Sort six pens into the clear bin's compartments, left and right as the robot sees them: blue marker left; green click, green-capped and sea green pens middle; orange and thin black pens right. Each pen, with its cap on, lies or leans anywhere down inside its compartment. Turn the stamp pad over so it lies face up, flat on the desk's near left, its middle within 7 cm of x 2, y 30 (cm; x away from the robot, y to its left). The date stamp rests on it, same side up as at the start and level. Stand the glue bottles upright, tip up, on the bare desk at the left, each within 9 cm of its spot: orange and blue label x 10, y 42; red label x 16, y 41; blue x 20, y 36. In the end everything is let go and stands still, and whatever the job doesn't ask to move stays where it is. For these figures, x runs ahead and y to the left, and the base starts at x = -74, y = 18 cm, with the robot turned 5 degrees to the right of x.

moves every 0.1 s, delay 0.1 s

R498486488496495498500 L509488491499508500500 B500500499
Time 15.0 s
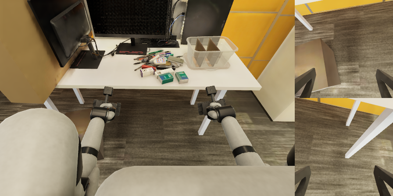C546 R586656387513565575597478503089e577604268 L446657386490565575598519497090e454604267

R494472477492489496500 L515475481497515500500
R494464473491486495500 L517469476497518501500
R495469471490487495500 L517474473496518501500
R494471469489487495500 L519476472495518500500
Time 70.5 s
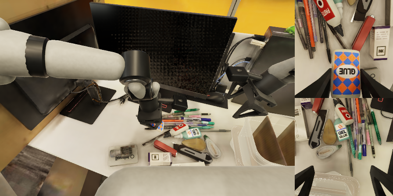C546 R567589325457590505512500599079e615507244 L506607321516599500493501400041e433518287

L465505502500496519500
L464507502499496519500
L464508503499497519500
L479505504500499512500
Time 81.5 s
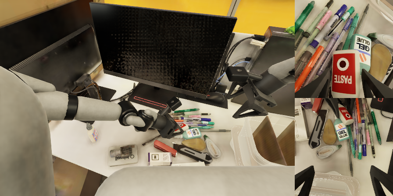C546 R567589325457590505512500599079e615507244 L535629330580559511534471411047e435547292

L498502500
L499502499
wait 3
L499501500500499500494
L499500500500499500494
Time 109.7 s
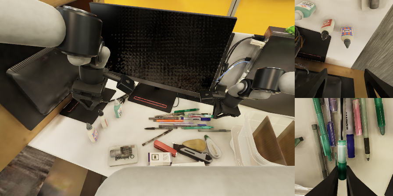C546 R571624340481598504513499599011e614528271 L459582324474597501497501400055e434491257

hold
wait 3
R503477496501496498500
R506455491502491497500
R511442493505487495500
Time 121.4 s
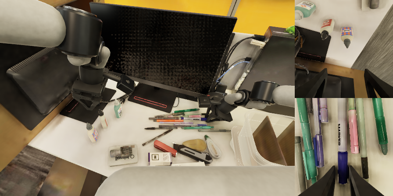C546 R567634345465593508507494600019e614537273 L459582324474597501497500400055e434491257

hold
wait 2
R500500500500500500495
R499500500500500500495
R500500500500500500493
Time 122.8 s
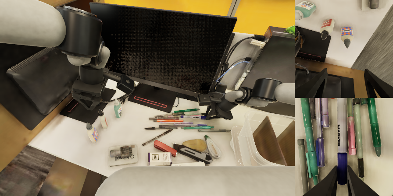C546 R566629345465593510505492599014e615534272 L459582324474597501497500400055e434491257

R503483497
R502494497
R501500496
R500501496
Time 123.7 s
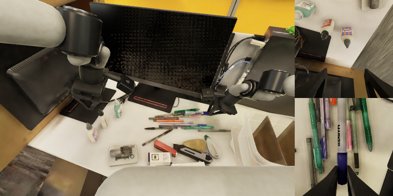C546 R566623345466593510506492600014e615529270 L459582324474597501497500400055e434491257

hold
R501483490501493496500
R500465481503486493500
R501452482507482492500
R503451485508483492500
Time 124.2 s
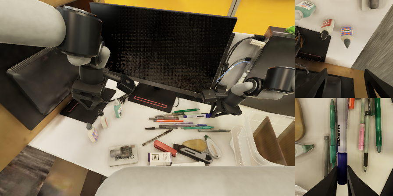C546 R566615338470595506494492599014e616523265 L459582324474597501497500400055e434491257

R505457481506483492500
R506460481506482492500
R512464485507483492500
R515468487506483492500
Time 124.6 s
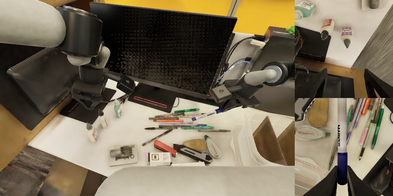C546 R567598330478597508468486594014e615512253 L459582324474597501497500400055e434491257

R519474489506483491500
R521477490506482491500
R523479492506482492500
R526481494506483492500
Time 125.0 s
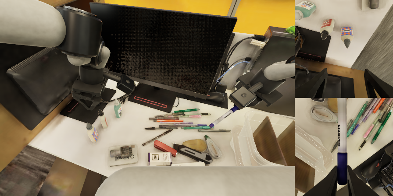C546 R574589325487599510444484581014e614506243 L459582324474597501497500400055e434491257

R529482496506483491500
R531484496506484491500
R529486496506483492500
R528489496506483492500
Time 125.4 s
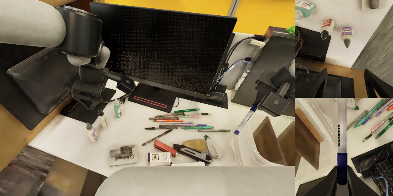C546 R585583322496599515424487564014e613503236 L459582324474597501497500400055e434491257

R526500497506483492500
R522509497506483492500
R513523498504487494500
R505535496501490496500
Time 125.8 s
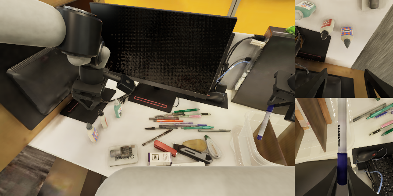C546 R595583321503597524410492543014e612502233 L459582324474597501497500400055e434491257

R500539497501491497500
R497523501501494499500
R496523500501495499500
R498526502502494498500
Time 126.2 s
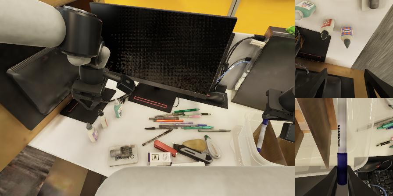C546 R597596320505597526406496535014e613504236 L459582324474597501497500400055e434491257

R496530498500494499500
R496524499500495500500
R498515501501497500500
R499513500
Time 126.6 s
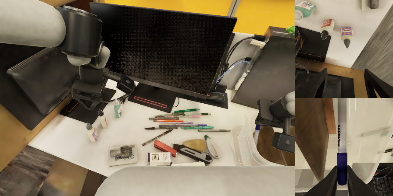C546 R595606320506596527404497528014e614507240 L459582324474597501497500400055e434491257

R500513501
R500512500
R500511500
R500509501
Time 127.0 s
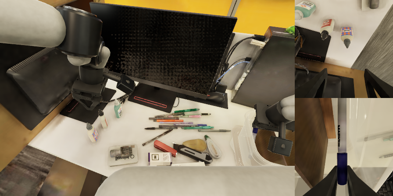C546 R596609320506596528404497529014e615508242 L459582324474597501497500400055e434491257

R500509501500498500500
R500509500
R500508500
R499506500
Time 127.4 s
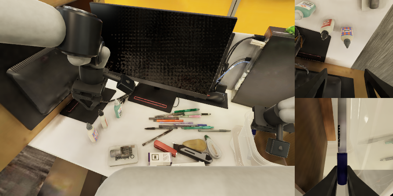C546 R596612320506596527404498528014e615509243 L459582324474597501497500400055e434491257

R499503501
hold
hold
hold
hold
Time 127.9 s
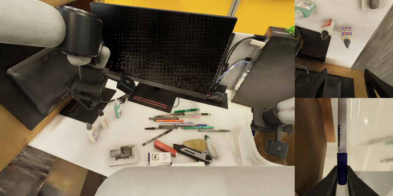C546 R595613320505596528404498527014e615510243 L459582324474597501497500400055e434491257

hold
hold
hold
R501500500500500500514
R500500500500500500505
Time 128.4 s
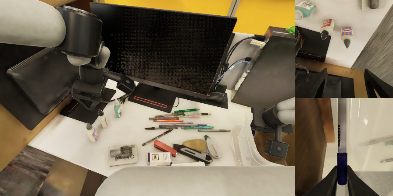C546 R595613320505596528404497527016e615510244 L459582324474597501497500400055e434491257

hold
hold
hold
hold
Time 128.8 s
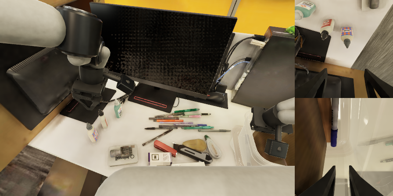C546 R596613320505596528404497527019e615509243 L459582324474597501497500400055e434491257

hold
R500477500501506499500
R500455500501511498500
R493450504503515497500
R488458507503517496500
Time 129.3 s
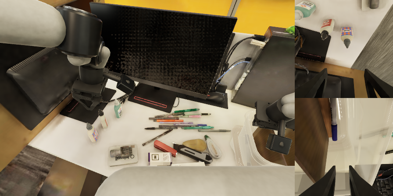C546 R595603320510596527407499537019e614507239 L459582324474597501497500400055e434491257

R477477505502518498500
R473487506502517498500
R469495506502517498500
R466499505501517498500
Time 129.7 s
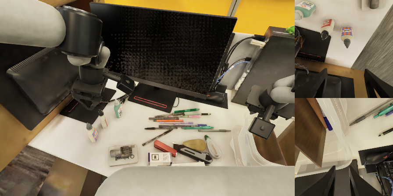C546 R586595323523594526422501563019e614507241 L459582324474597501497500400055e434491257

R466502506501517498500
R465505506501516498500
R465512504500516498500e493513551
R465515506500516498500e485512557
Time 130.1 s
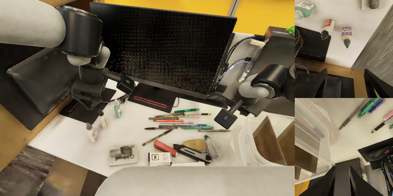C546 R575596325531593521440502580019e614512253 L459582324474597501497500400055e434491257

R468513513502515497500
R466514515503515498500
R478514505500509499500
R480518503500508499500e476508535
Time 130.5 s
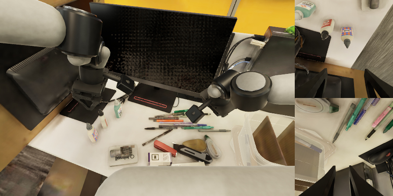C546 R561604329538591515460502592019e606519277 L459582324474597501497500400055e434491257

R481522507501513498500e467510541
R478517509501510498500
R476518508501509499500
R480524505500512499500
